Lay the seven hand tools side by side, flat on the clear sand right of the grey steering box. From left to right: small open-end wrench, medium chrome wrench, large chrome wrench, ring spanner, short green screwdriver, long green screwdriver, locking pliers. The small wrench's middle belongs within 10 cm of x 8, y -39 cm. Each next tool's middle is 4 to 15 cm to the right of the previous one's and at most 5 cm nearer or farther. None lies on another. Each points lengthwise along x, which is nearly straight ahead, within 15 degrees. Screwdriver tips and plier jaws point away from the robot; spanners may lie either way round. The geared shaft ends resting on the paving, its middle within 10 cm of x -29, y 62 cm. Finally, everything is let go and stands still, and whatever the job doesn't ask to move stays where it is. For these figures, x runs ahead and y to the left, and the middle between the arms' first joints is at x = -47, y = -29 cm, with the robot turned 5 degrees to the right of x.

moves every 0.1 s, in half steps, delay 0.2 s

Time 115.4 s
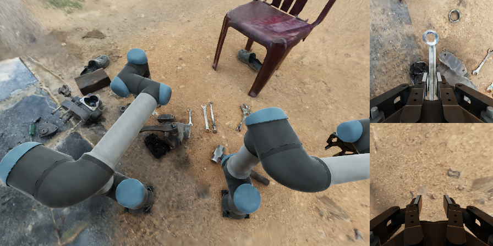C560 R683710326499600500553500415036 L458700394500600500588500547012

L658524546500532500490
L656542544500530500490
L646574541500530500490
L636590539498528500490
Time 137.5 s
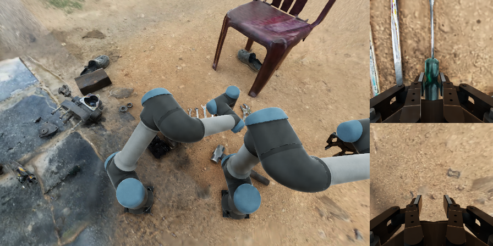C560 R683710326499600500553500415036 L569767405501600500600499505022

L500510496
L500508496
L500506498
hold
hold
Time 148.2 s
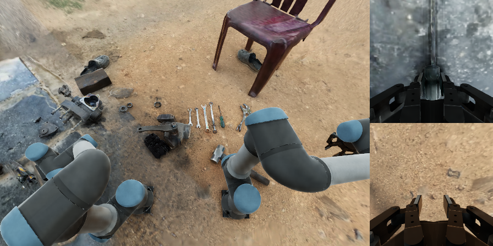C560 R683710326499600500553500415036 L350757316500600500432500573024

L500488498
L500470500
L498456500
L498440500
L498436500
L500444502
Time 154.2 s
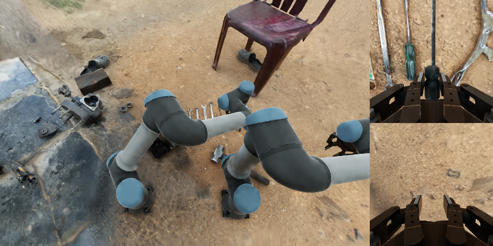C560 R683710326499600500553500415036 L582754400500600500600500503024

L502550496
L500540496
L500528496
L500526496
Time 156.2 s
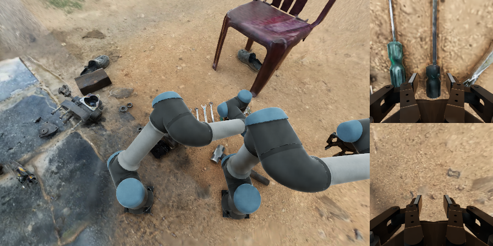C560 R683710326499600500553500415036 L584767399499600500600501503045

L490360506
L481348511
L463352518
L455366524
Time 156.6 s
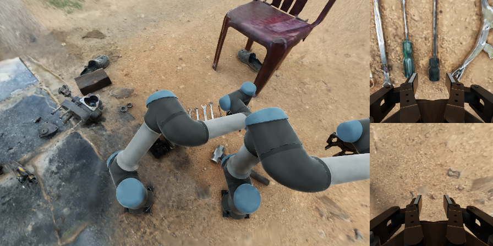C560 R683710326499600500553500415036 L582749399499600500600501502045

L449392527
L451408524
L459436518
L469448516
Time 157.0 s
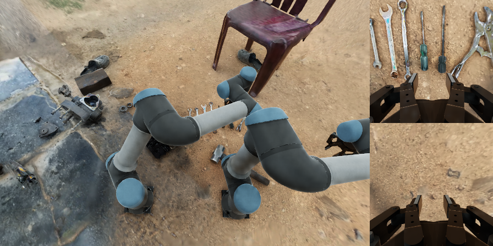C560 R683710326499600500553500415036 L575729402499600500600501502045

L485468511
L492478506
L496488504
L496488504
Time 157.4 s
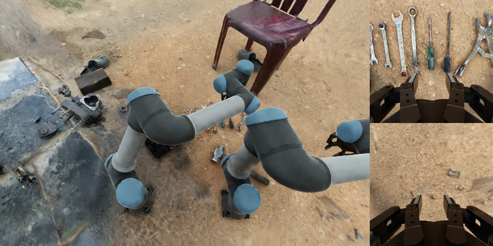C560 R683710326499600500553500415036 L570722404499600500600501502045

L496488504
L498488502
L498492502
L498496502
hold
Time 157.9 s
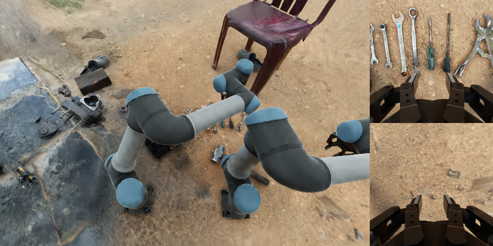C560 R683710326499600500553500415036 L570721404500600500600500503045

hold
hold
hold
hold
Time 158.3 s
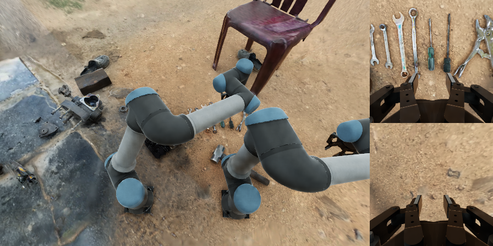C560 R683710326499600500553500415036 L570721404500600500600500503045

hold
hold
hold
hold
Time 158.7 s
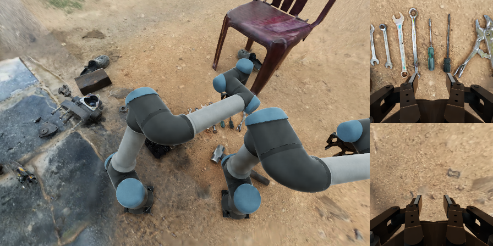C560 R683710326499600500553500415036 L570721405500600500600500503045

hold
hold
hold
hold
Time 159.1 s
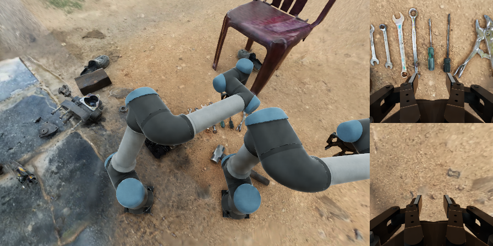C560 R683710326499600500553500415036 L570721405500600500600500503045

done
